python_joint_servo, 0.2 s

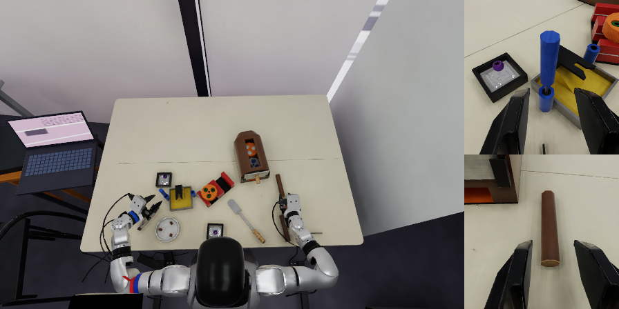R joints -10 -78 36 -9 75 -5 -12, 318 -253 53, 89 12 -44, 14 -99 1, 35. L joints 1 67 12 14 -47 9 -57, 287 287 102, 71 -56 -43, -61 -79 1, 37. Camera 29 -30 1069, 43 1 -90, 0 -100 0
right.servo_j([-0.169, -1.357, 0.623, -0.149, 1.304, -0.095, -0.201])
right.gripper.move(0.035)
left.servo_j([0.022, 1.166, 0.214, 0.238, -0.815, 0.164, -0.999])
left.gripper.move(0.037)

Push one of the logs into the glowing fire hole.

right.servo_j([-0.170, -1.350, 0.625, -0.144, 1.295, -0.098, -0.207])
right.gripper.move(0.036)
left.gripper.move(0.036)
